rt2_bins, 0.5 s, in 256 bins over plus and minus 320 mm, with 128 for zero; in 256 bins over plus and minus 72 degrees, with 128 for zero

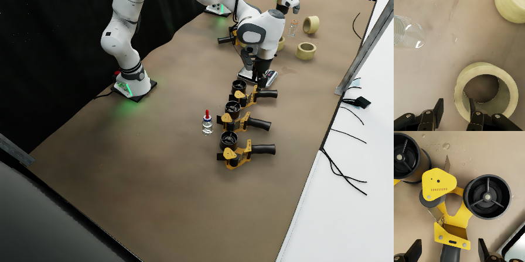R 601 -280 100, -7 -5 -100, -64 77 1, 81. L 505 283 88, -1 1 -100, 35 -94 -1, 40. Camera 851 -1134 867, -37 48 -80, 84 54 -6

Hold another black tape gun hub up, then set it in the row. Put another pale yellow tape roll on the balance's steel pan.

0 128 128 114 128 127 128 139 128 128 116 128 128 128 254
